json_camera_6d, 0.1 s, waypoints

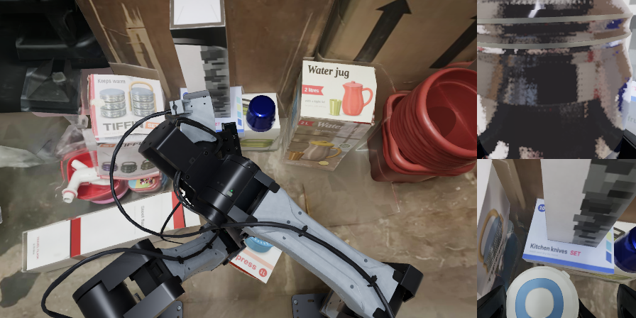R -67 -48 609, -12 -48 87, 98 -21 2, 76. L -78 2 733, -57 -77 29, 82 -53 21, 73. Camera 870, 0 -35 -94
{"right": {"position": [-0.067, -0.048, 0.609], "rotation": [-0.171, -0.852, -0.494, 0.978, -0.209, 0.022], "gripper": 0.076}, "left": {"position": [-0.078, 0.002, 0.733], "rotation": [0.009, -0.364, -0.931, 0.824, -0.526, 0.213], "gripper": 0.073}}

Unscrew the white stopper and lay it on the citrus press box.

{"right": {"position": [-0.080, -0.044, 0.621], "rotation": [-0.147, -0.842, -0.519, 0.974, -0.215, 0.074], "gripper": 0.076}, "left": {"position": [-0.078, 0.002, 0.733], "rotation": [0.009, -0.370, -0.929, 0.826, -0.521, 0.215], "gripper": 0.060}}
